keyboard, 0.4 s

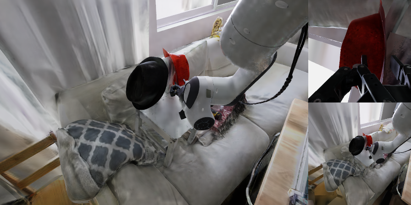R 104 472 649, -9 21 97, -97 22 -13, 38. Camera 847, -4 68 73, 100 6 0

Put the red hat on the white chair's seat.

> w1
